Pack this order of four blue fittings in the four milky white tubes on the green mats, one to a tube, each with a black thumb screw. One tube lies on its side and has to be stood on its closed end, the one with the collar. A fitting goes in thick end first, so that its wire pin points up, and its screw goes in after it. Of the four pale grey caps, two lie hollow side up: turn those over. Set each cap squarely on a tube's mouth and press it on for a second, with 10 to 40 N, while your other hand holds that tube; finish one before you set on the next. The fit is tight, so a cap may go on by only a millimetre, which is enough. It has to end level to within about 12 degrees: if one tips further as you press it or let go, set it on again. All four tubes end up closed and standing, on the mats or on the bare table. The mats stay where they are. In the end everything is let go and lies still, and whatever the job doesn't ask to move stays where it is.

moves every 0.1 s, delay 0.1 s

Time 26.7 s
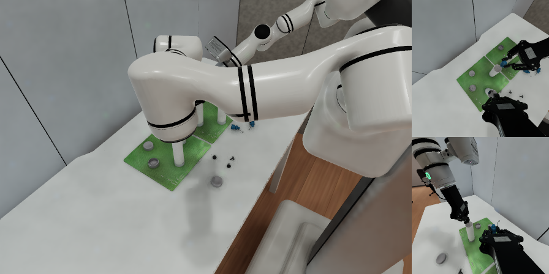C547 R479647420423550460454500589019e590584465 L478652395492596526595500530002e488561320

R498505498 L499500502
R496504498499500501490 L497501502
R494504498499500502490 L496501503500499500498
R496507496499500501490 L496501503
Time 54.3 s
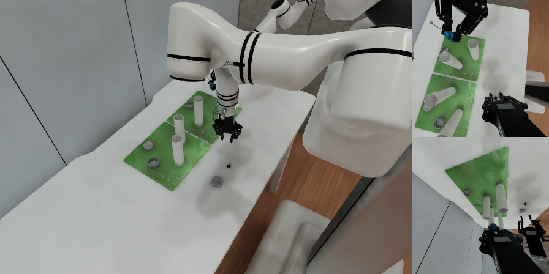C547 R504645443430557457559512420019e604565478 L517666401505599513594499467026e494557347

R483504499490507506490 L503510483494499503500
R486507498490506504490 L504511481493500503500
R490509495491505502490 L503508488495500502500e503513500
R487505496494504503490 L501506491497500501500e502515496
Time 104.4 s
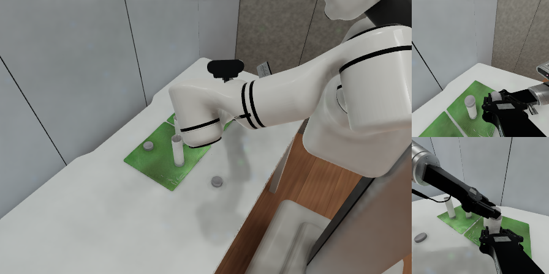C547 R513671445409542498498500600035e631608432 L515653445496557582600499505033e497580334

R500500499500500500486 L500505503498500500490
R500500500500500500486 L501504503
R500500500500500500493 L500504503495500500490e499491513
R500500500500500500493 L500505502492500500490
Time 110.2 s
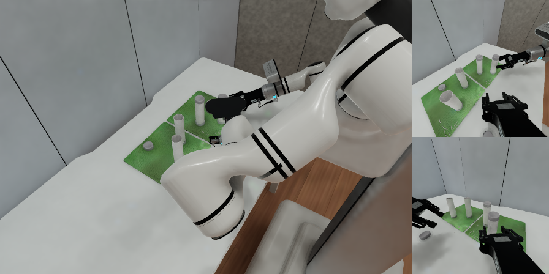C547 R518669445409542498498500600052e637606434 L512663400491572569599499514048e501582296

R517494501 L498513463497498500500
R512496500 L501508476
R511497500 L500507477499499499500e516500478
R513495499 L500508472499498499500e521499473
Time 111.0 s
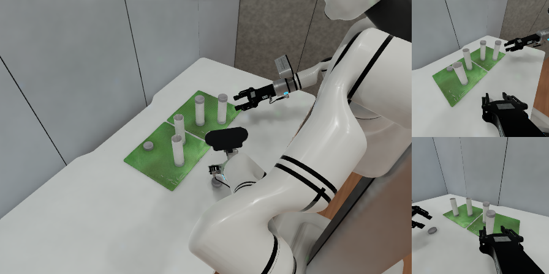C547 R527665445409542499498499600052e646602433 L511671378489575565598499518048e512580278

R507497500 L497509482499498500500
R506498500 L497507486
R505498500 L498505490
R504499500 L497504490499499500500
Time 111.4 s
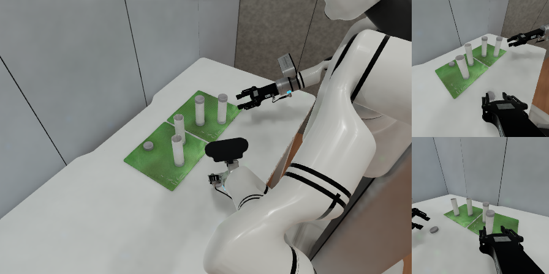C547 R529664445409542499498499600052e648600433 L511674372488576564598499520048e516579274

R503499500 L498503493
R503499499 L499504496
R504498500 L498505496
R505498500 L498506497
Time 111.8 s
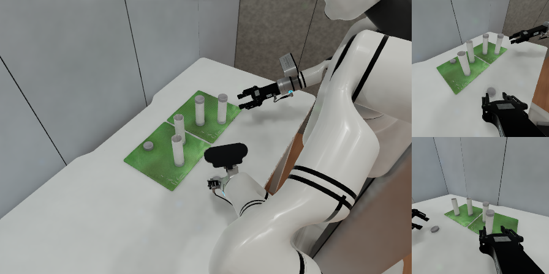C547 R530663445409542499498500600052e649600432 L510675369487576564598499520048e518579273

R505498500 L498505497
R503499500 L499503499
hold
hold
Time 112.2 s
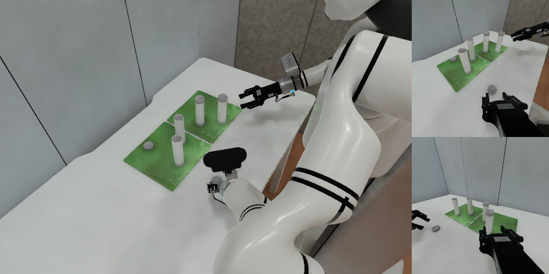C547 R531663445409542498498500600052e650599432 L510677367487576563598499520048e519579273

hold
hold
hold
hold
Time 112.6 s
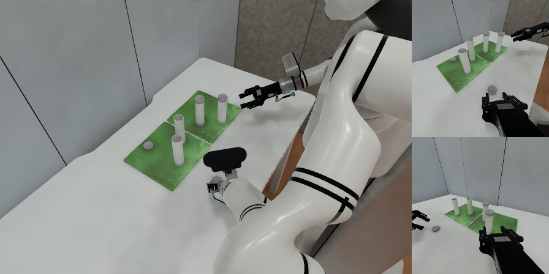C547 R532663445409542499498500600052e650599432 L510677368487576564598499520048e519580273

hold
R499500495500499500500 L499503505
R498500491 L499507509
R496500487500498500500 L498514514499500500500
R495500484500497500500 L497519517
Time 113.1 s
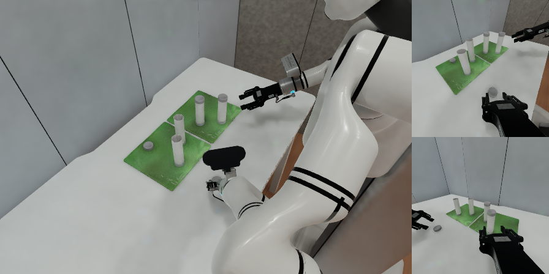C547 R531663443409542497497500600052e650599432 L509679371487576564598499520048e518582275

R493500478500496500500 L497517516
R490499474500496500500 L498515512
R486498473500496501500 L499511507
R484498474500495501500 L500507505
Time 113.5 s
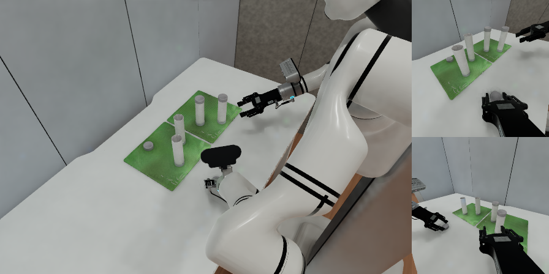C547 R529664434410543493492500600052e649600432 L508685376487576563598500521048e517587281

R482498473500495501500 L501503501500500500493
R480498474500495501500 L501501500500500500493
R476498475500495501500 L501500500500500500486
R474498478500495500500 L500500501500500500486
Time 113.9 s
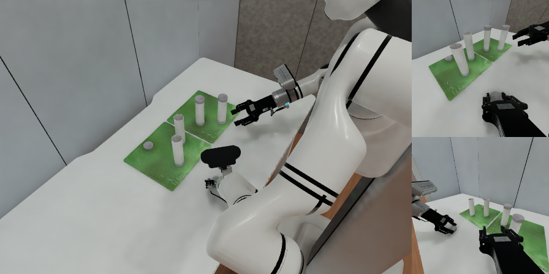C547 R523664423411542486485500599052e644602434 L508687377487577563598500521040e517589282

R472498479501495500500 L500500500500500500486
R471498481501495501500 L500500500500500500486
R471498481500495501500 L498492500500499500493
R471498480500494501500 L497484501500499500493
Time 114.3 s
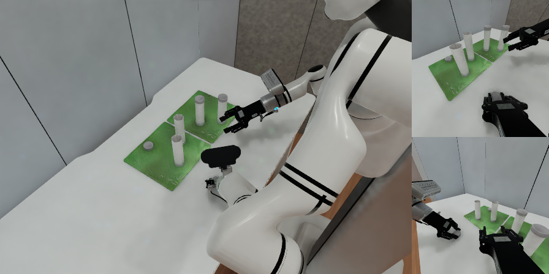C547 R513664414412543480478500598052e633605440 L508686377487576563598500521033e516588282

R473497482500495501500 L491474503501498500493
R476498485500496501500 L487469505502497500490
R479498486500496501500 L484469506502497501490
R480499487500497500500 L482471507502497501490
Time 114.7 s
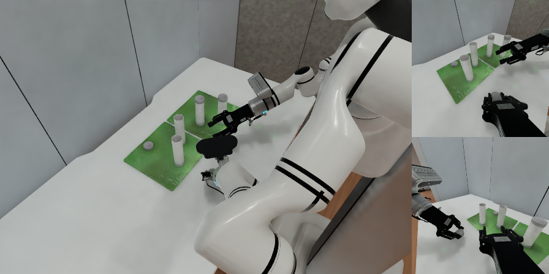C547 R503664408413542475472500596052e622606443 L504676378485575564597500524033e513583281

R481499486500497500500 L479471507503496501490e494488496
R481498487500496501500 L477470508503495501490e495489496
R487499491 L485481505502496500490
R487499492 L484481506502497501490
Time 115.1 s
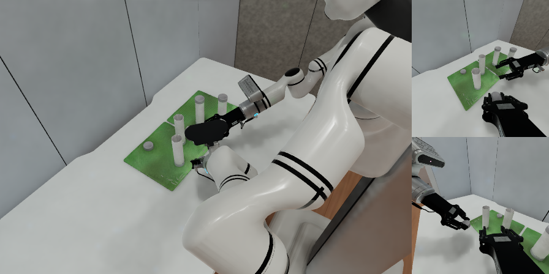C547 R497664404414542471468500595052e614607444 L496665381480573566596500529033e510578279

R486500490500498500500 L480477506502496501490
R484499489 L477473508502496501490
R488500492 L485481506
R491500494499498500500 L486485507502498501490
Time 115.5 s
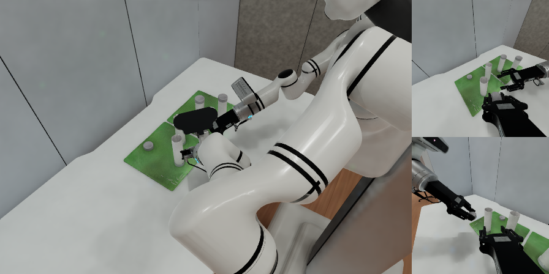C547 R492665401415543470466500594052e609607443 L489656384476571566594500534033e506573280

R492500495 L486488507502497501490e496496503
R492499496 L486489506
R494499495 L489490505501499500490
R495499496 L491492505501498500490
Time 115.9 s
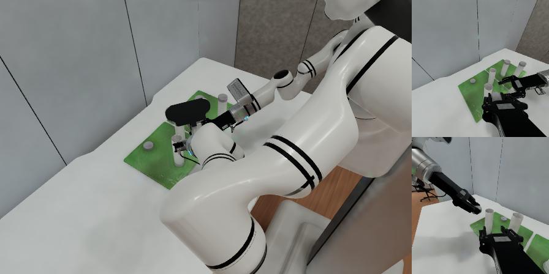C547 R490665400415543468465500594052e606607443 L484651386474569567593500537033e504571281

R496499497 L493494504
R497499497 L495495503
R496499497 L495496503
R495500497500499501500 L494498504501499500490e501504501
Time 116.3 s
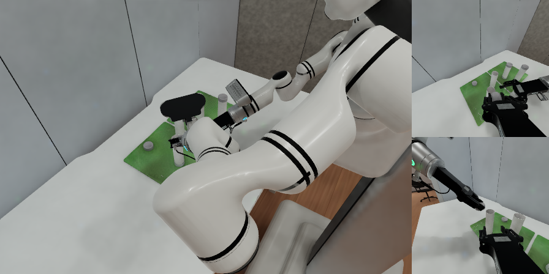C547 R489665399415543468465501594052e605607442 L481649388473569567592499538033e502569283

R494500496 L494499505e501506502
R496501495 L496500503
R497499497 L497500501
R498498498
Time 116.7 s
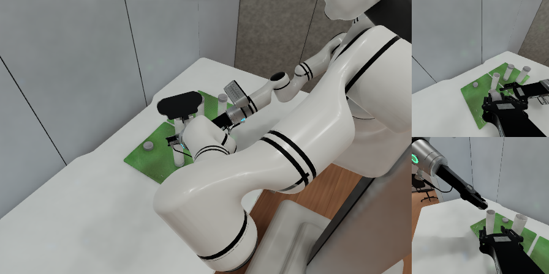C547 R487666398415542468464500593052e604608440 L479649389472568567592499539033e502570283

R498499499
hold
hold
hold
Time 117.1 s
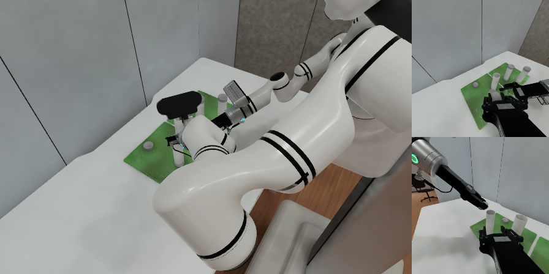C547 R487666398415542468464500593052e603608440 L479649389472568568592499539033e502570283

hold
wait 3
R496502498 L500500501
R491504496 L499501502
R484508490 L499502504
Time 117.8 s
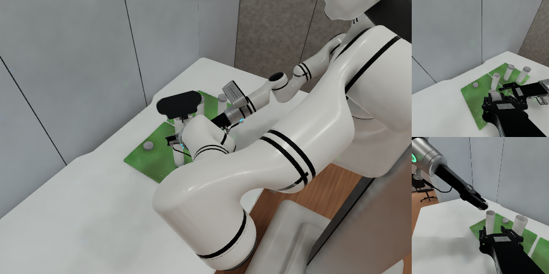C547 R485666398415542468465500594052e602608438 L479649389472568568592499539033e502570284

R478510487 L499503505
R480510483 L499504506
R484508482 L499505505
R488504489 L499505505
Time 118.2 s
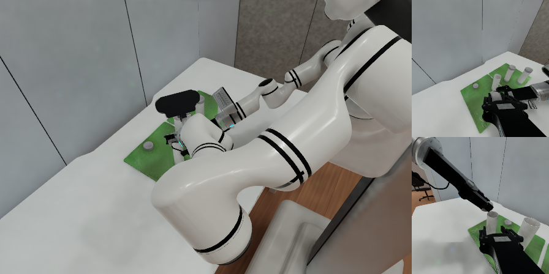C547 R478670395415542468464498593052e594608431 L478649392472568568592499539033e501571285

R491502497 L499505505500500501490
R496501499499501499493 L499505505e502508504
R498500500499501500493 L499505505
R500500501500500500486 L498505504
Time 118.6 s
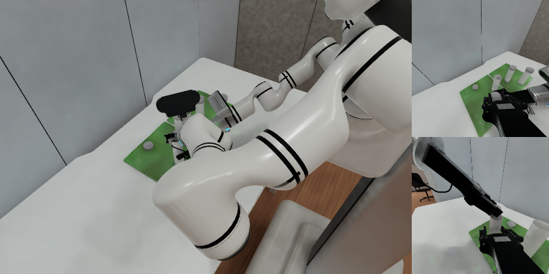C547 R475671393415542467464500593049e589606431 L477651394472568568592500539033e501573287

R501501501500500499486 L499505505
R500500501500500500486 L500506503
R500500501500500500486 L501507502
R500501500500500500486 L501506502498500499490
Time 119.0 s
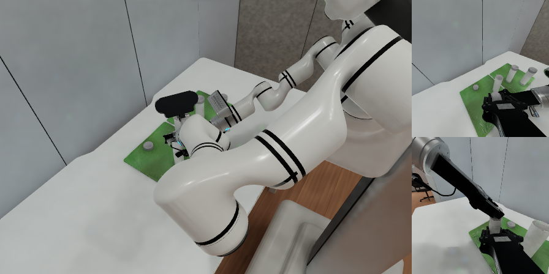C547 R475671393415542467464500593032e588606431 L476653395471568568592500539033e500575289

R500501500500500500486 L500506502497500498490
R500500501500500500493 L500505503495500497490
R501500500500500500493 L500506501492500497490
R501500499500500500493 L500506501493500498490
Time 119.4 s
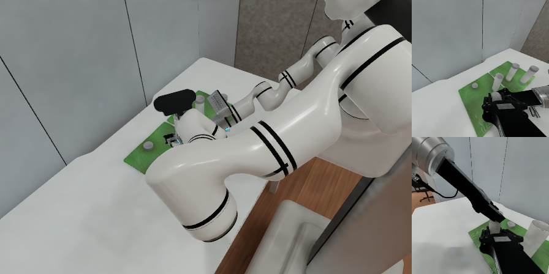C547 R475671393415542467464500593032e588606431 L476655396473572564592499539033e497573293

R501500498 L500509499495500499490
R501500497 L500509497497500499490
R501500497 L501510495
R501500496 L502512493497499499490
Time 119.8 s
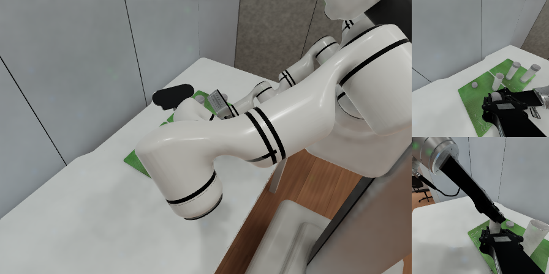C547 R475671394415542468465501594032e588606431 L476656397475575561592500539034e494570298

R501500496 L503511492497499499490
R501500497 L503511492497499499490
R501500497 L503511492498499499490
R500500497 L503510492
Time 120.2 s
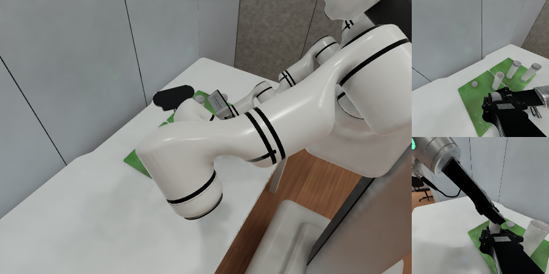C547 R475671394415542468464500593032e588606431 L476657397475576560592500539033e494570298

R500500497 L502509492498498498490
R500500498 L502508493498498498490
L502507494
L502507494
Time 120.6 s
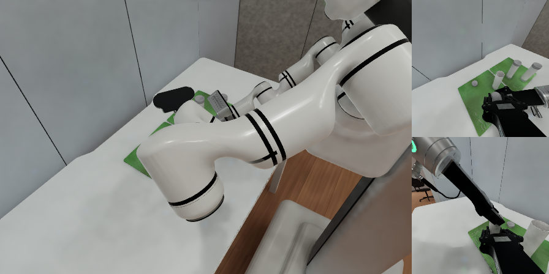C547 R475671393415542468464500593032e588606431 L477657396475576560592500539033e494571298

L502507494
L502507494
L502507494
L502507495
L502507495
L502507494
L502507494
L502507494
L502507494
L502507494
L502507494
L502507494
L502507494
L502507494
L502507494
L502507494
L501504497499500499490
L500501500500500500490
L500501499500500500516
L500501499499500500516
L500501499499500500512
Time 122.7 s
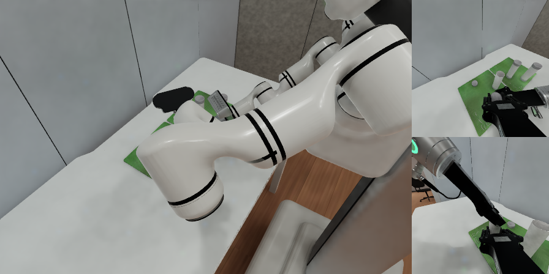C547 R475671393415542467464500593032e588606431 L476658396475576560592499539041e494570298

R499500504
R499500504500501500522 L501494496
R499500504500501500522 L502487493
R500500502500500500516 L502474494
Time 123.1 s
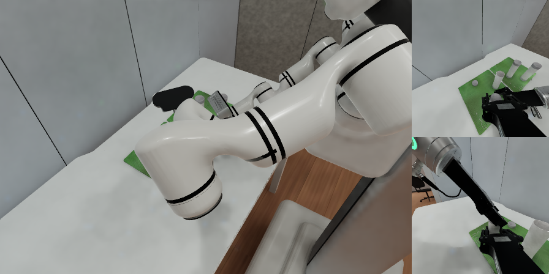C547 R475671393415542467464500593043e588606431 L476656395475576559592500539048e494568297

L500466496501499500500
L499466498e498478492
L494468501501498500500
L488467505
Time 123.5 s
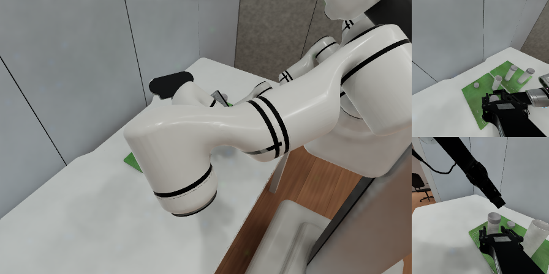C547 R475671393415542467464500593052e588606431 L476644393474576560591499541048e492559294

L486467507501499501500
R504497501 L480478511502498501500
R509495503 L473488515
R509497507 L473494512501498501500
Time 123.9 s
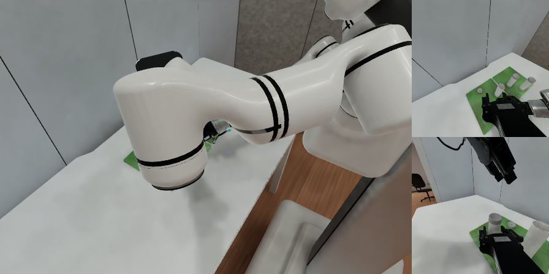C547 R476670392415542467463500593052e590606432 L469634397472575560590499543048e490551296

R514496513501503498500 L477509509
R520492515501504498500 L481525508500498500500
R520492516500504498500 L484528507
R517497521501507496500 L489528506501498500500
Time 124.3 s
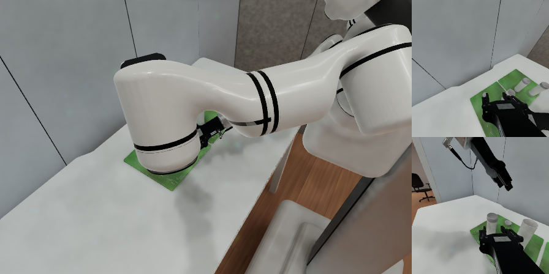C547 R482667396415543469466500594052e597607437 L459638400470574560589500545048e489553302

R514496523501509495500 L493533504
R513495523501509495500 L495539501501498500500
R508497515501506497500 L496523501e505524503
R505499516501507497500e510503495 L498523500500498500500
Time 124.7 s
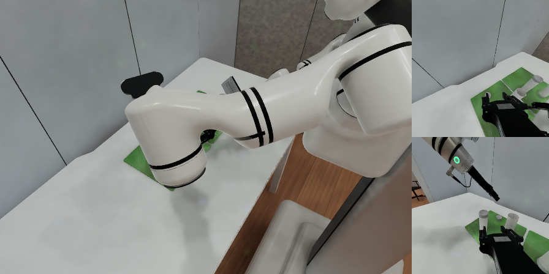C547 R487665403415548478476501597052e605608439 L456651402468573560588500547048e490565305

R505499520501509495500 L496529503
R506498521500510494500 L499538500500498499500
R503498513500506497500 L499524499
R500500510500505498500 L499521501500498500500
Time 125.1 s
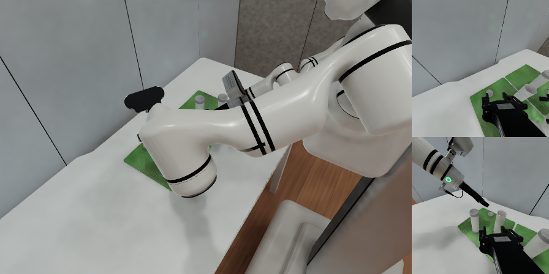C547 R489664411417554489487500599052e607609438 L455662403466573560587500549048e493574307

R498502511500505497500 L497521504
R498502510500505497500 L499522503
R498500507500504498500 L498517501501499500500
R498500505500503499500e493497506 L500513502e507512505
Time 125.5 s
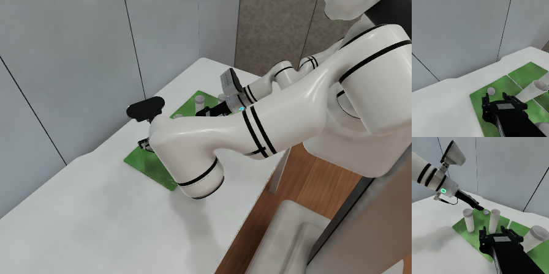C547 R488665415418557494493500600052e606609437 L453669404465572559586500551048e495580310

R498499505500502499500e492496510 L500511501
R498499506 L499506501
R498501505 L500505502
R497502503500502500500 L501506503
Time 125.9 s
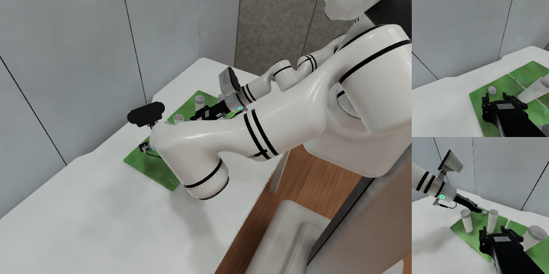C547 R488665417419558496495500600052e604608439 L453673404465572560586499551048e497583312

R497502504 L501507504
R497502501e491496507 L500508503
R497502502500501499500e490494510 L500507503
R497500505 L501504502
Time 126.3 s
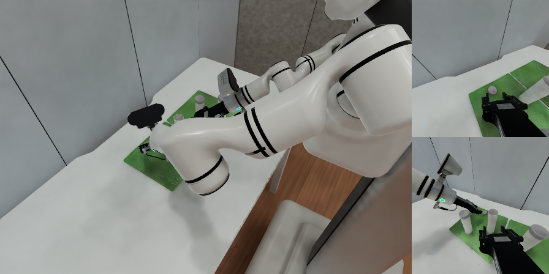C547 R487666417419559497498501600052e603608439 L452676405465572560586499551048e497583314

R499500503 L502501502
L502500502
L502500501
L502500501
L501501501
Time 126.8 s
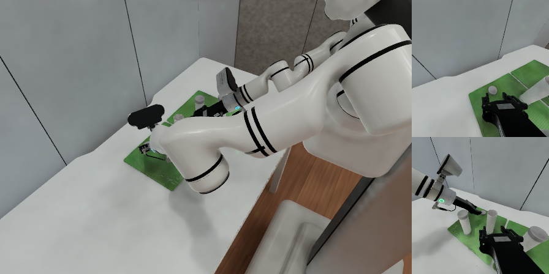C547 R486666418419559498498500600052e601607441 L452676405465572560586499551048e497584315

hold
hold
hold
hold
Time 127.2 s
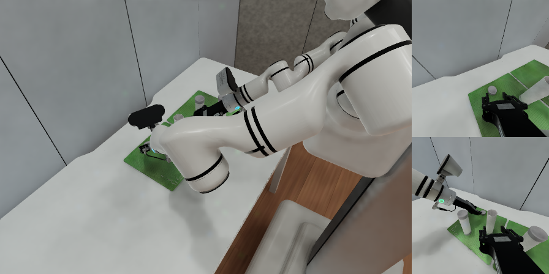C547 R486666418419559498498500600052e601607441 L453676405465572560586499551048e497584316

R496504500 L498503504
R491507500 L496507508
R483511498 L493512514
R478514495 L491516517
R480513494e475495493 L491514515e506500539
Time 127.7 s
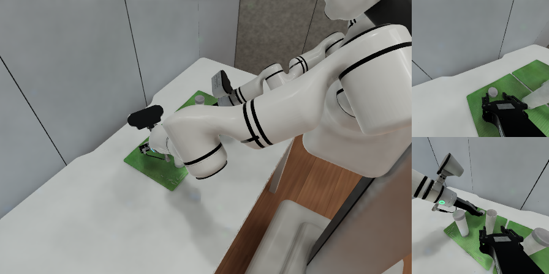C547 R482670420419559499499500600052e597607439 L451680409465572560586498552048e498584323

R482510493e477494495 L491510512
R486505497 L493507507499501503500
R492504496 L496503505
R496501495500500500493 L498502501500500500493
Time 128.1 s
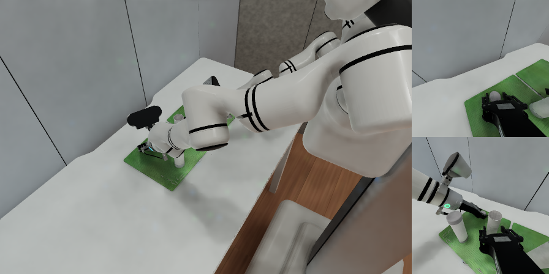C547 R476675419419559499498500600052e590605436 L448684413464572560586499552048e501584335

R499500497500500500493 L498500500500500500493
R499499497499499501486e498498503 L499500500499501501486
R499499498499499501486 L500500500500500500486
R499499501501500500486 L500500500500500500486
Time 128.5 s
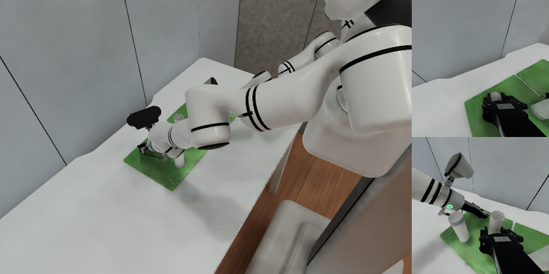C547 R475675418419559498498501600040e589605436 L448685414464572560586500552036e501585337

R500499500501500500486 L500500500500500500486
R500499497500499500486 L500500500500500500493
R500500498500500500486 L500500500500500500493
R500500501500500500493 L500500500500500500493
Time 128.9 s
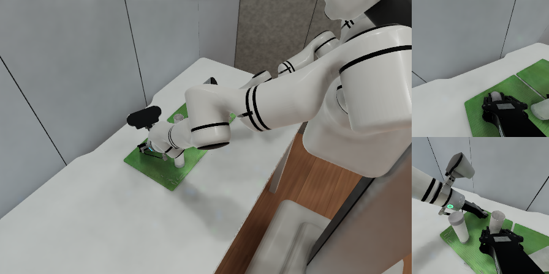C547 R475675418419559498498500600032e589605436 L448685414464572560586500551033e501585336

R500500500500500500493
R500500500500500500493 L502492499
L503484499500501500490
L507474499502504499490
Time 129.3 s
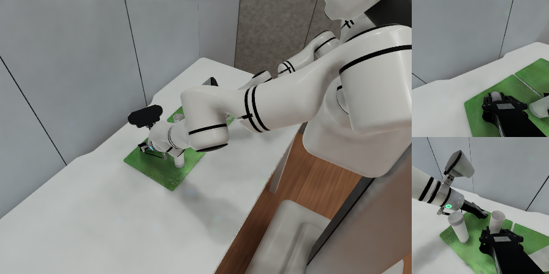C547 R475675418419559498498500600032e589605436 L449683413465572560586501550033e499583333

L512469499502508500490
L513469498502508500490
Re496496506 L517470498503509501490
Re495495507 L520471497503510501490
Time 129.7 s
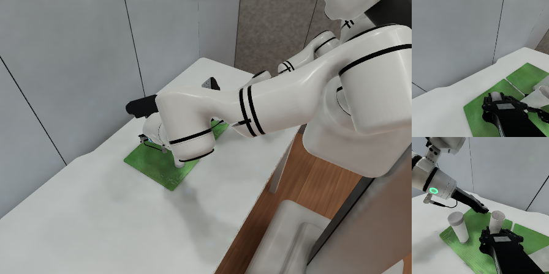C547 R476675417419559498498501600032e589604436 L453671413471570565591499541033e493575323

R499499504 L521471496503511500490
R501501501 L514481498502507501490
L516482498501507501490
L522477496502510500490
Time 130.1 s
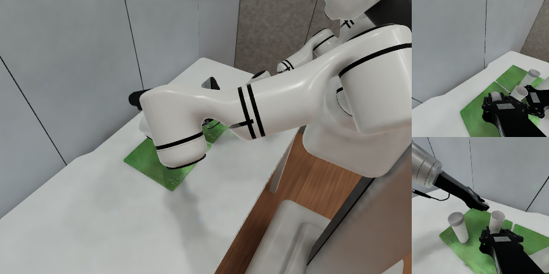C547 R475674418419559498498500600032e588603438 L461661412479567571595499530033e490568315

L521474496503511501490
Re495495506 L516483498502508501490
Re494495506 L516489499501506500490
R499499502 L515491499501506501490
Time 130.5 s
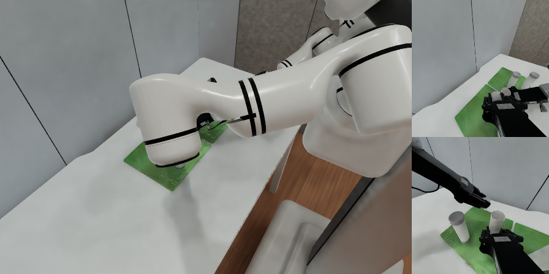C547 R476675418419559498498500600032e587603439 L468653411487565575598499518033e488562311

L515491501501506501490
L512493500501505500490
L509494500501504500490
L508495500501503500490
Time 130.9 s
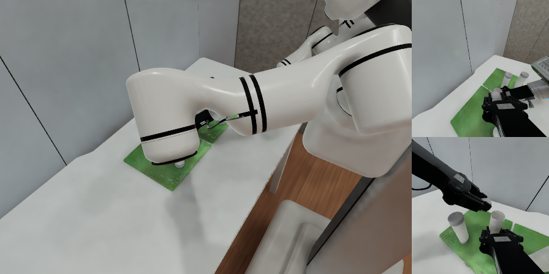C547 R475675418419559498498500600032e586602439 L473649412492564577599499511033e488559309

Re495495505 L506496500500503501490
Re494494506 L506499501
R499499502 L506500503500503501490
L507501504
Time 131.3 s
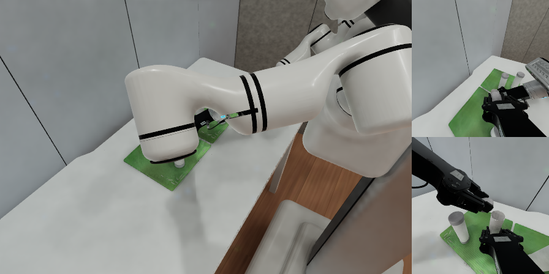C547 R475675418419559498498500600032e585601440 L476648412494563577600500508033e488559309

L504501503501502500490
hold
hold
hold
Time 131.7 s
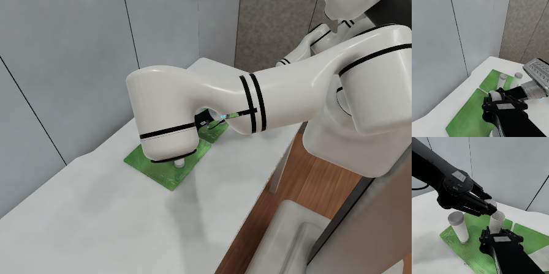C547 R476675418419559498498500600032e585601441 L477648413496562578600500505033e488559310

hold
hold
hold
hold
